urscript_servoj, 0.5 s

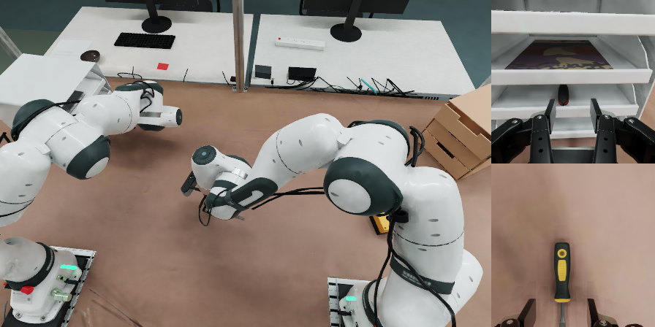R joints 40 35 21 -113 -22 144 4, 291 10 31, 0 -1 -100, 95 -32 0, 50. L joints -47 56 30 -93 51 106 -137, 643 533 116, 15 96 -21, 99 -15 2, 45. Camera -112 -145 989, 53 6 -84, 10 -100 0
servoj([0.7011, 0.6052, 0.3683, -1.9683, -0.3888, 2.5133, 0.0746]) # right
rq_move(109) # right
servoj([-0.8164, 0.9772, 0.5322, -1.6208, 0.8903, 1.8544, -2.3997]) # left
rq_move(125) # left

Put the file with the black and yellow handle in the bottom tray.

servoj([0.7113, 0.6546, 0.3618, -1.9214, -0.3943, 2.5157, 0.0719]) # right
rq_move(111) # right
servoj([-0.8049, 0.9685, 0.5130, -1.6007, 0.8231, 1.8185, -2.3534]) # left
rq_move(124) # left
